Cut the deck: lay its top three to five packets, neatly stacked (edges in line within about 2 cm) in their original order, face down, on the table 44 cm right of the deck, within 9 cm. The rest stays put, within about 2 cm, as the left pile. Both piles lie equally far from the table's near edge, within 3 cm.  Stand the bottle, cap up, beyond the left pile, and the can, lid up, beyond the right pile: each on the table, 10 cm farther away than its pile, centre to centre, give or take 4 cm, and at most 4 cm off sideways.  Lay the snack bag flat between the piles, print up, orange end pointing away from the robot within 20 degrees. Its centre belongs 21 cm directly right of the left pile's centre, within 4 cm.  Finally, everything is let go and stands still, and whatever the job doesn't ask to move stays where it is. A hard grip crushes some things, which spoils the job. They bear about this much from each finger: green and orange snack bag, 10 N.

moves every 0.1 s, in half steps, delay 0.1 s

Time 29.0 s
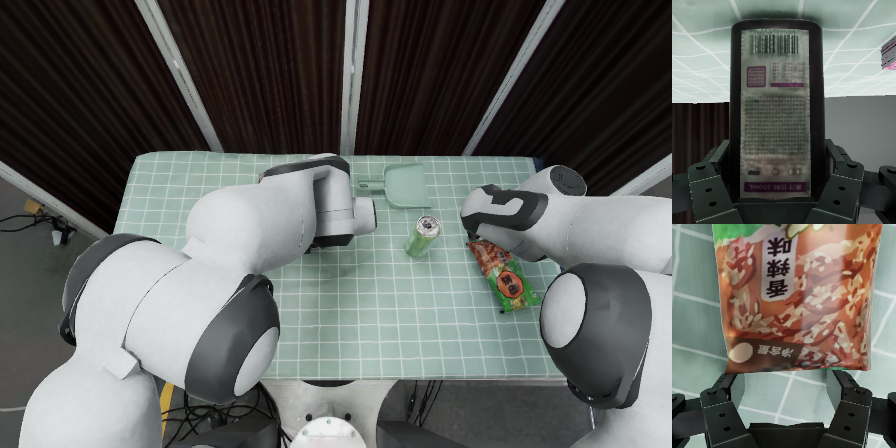C565 R602720343495599512404499471060e576579258 L442700335405530500500498400060e462592267

R542482401504540499500 L500506502
R537482400504538499500 L500506502
R526480413506532499500 L500506500
R518482423506524499500 L500506500
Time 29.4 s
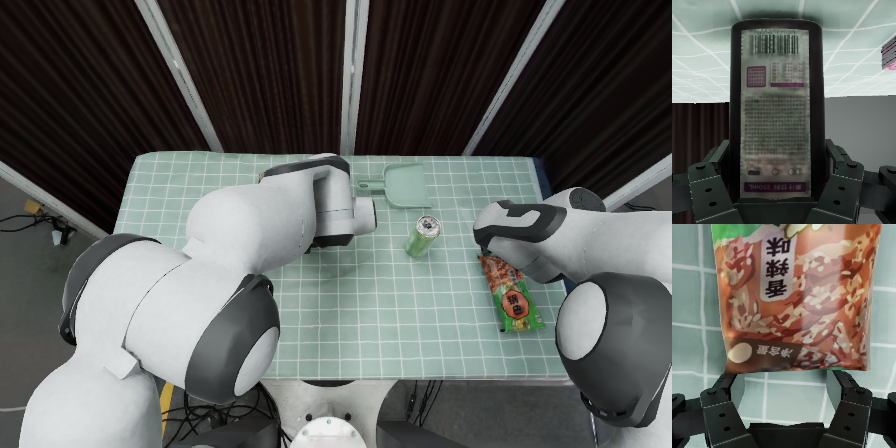C565 R610720331497599512401499488060e577575254 L442700335405530500500498400060e462592267

R507454453503516497500 L500506500
R503430479503512497500 L500506500
R507412488503498497500 L500506500
R511406485501484498500 L500506500
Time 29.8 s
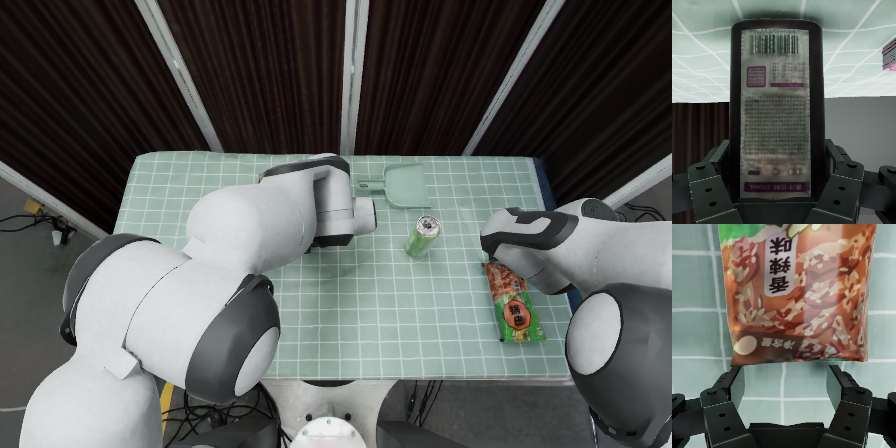C565 R612716327499599514400500495060e576572250 L442700335405530500500499400060e462592267

R520420471499468496500 L500506500
R529440460497456497500 L500506500
R535458450497450497500 L500506500
R538470445497446497500 L500506500
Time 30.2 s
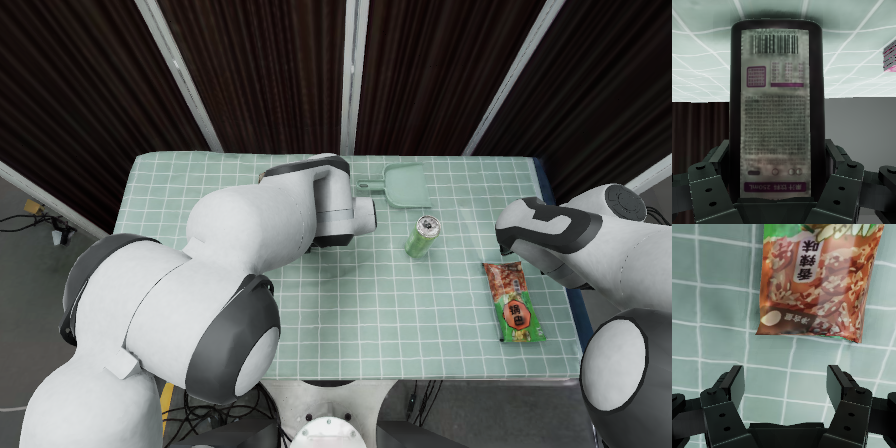C565 R615706327498599513402501481060e575568244 L442700335405530500500500400060e462592267

R540474445497444497500 L500506500
R536472446497442497500 L500506500
R533470449497442497500 L500506500
R530468454497442497500 L500504500
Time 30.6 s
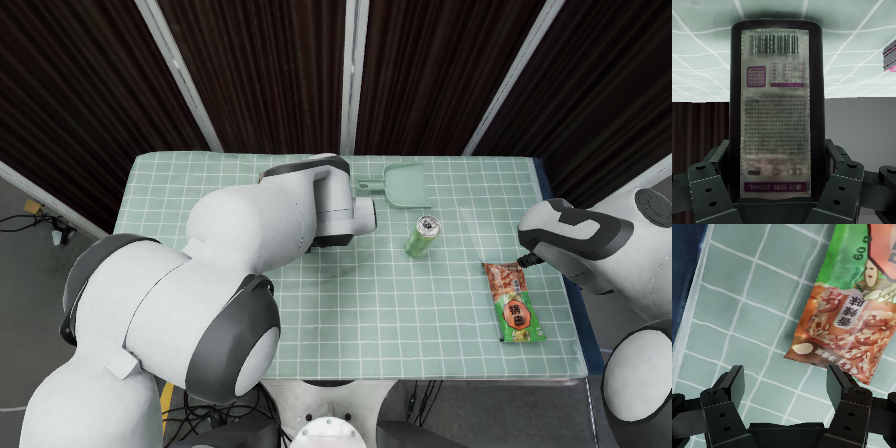C565 R623703321497599510410502456060e577566240 L442700335405530500500500400060e462592267

R528470454497442497500 L500504500
R526472456497442497500 L500504500
R522474455497442497500 L500504500
R520476456498442499500 L500504500
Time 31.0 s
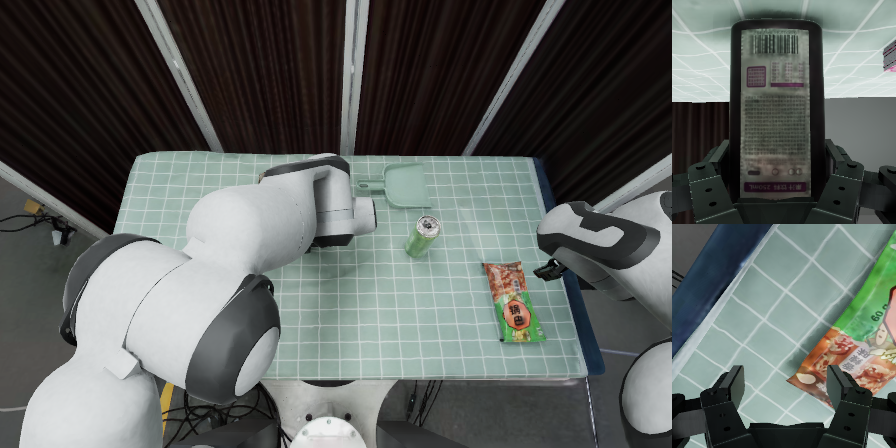C565 R628701316497600507426503433060e578565237 L442700335405530500500500400060e462592267

R517480451498442499500 L500504500
R515482443498442499500 L500504500
R507486436497442497500 L500504500
R497490431497442497500 L500504500
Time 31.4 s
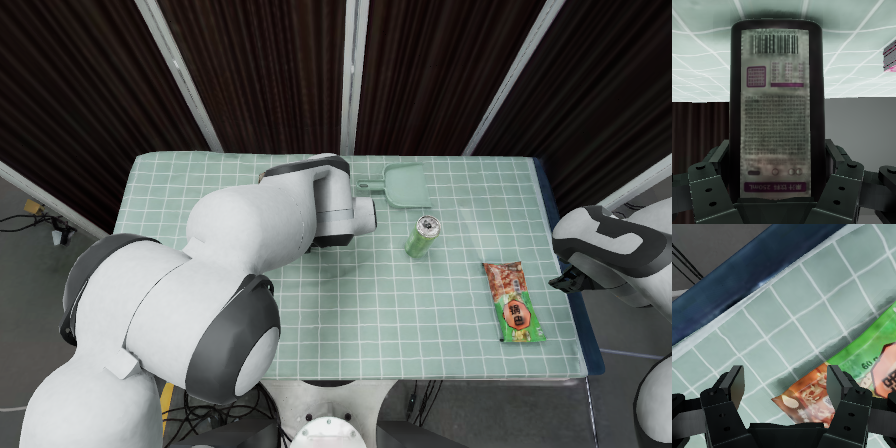C565 R633699310497600504448502415060e579564235 L442700335405530500500500400060e462592267

R488498433498442499500 L500504500
R484504436500442498500 L500504500
R483514447500444498500 L500504500
R486520458500448498500 L500504500
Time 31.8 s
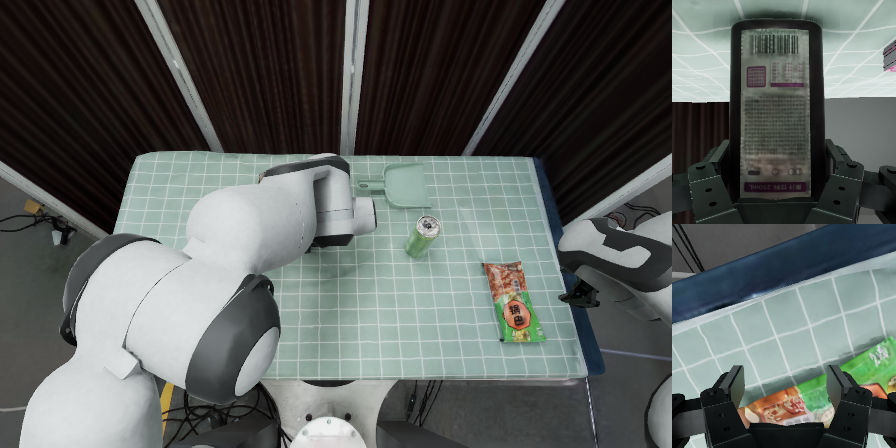C565 R634700303497600501473500404060e579563232 L442700335405530500500500400060e462592267

R487520470501456496500 L500504500
R489520480503464495500 L500504500
R492520485503470497500 L500504500
R493524489503474497500 L500504500
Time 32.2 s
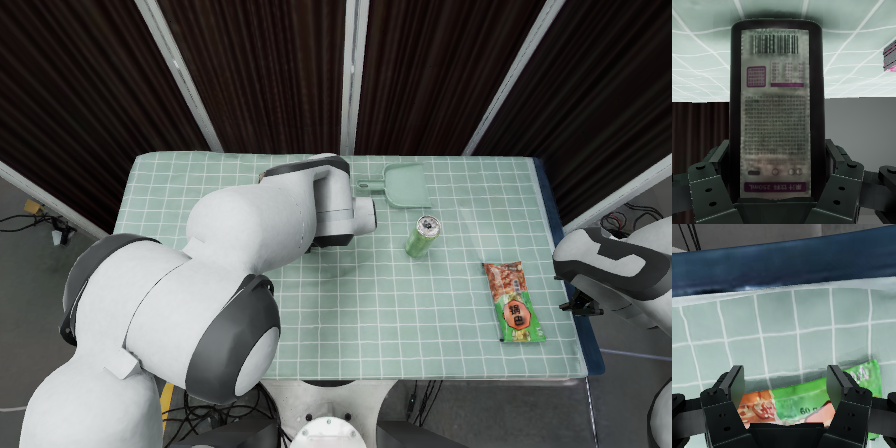C565 R633703300498600499493499400060e579563232 L442700335405530500500500400060e462592267

R498526490503476497500 L500504500
R498526490503476497500 L500504500
R498524490503480497500 L500504500
R498518490503486497500 L500504500
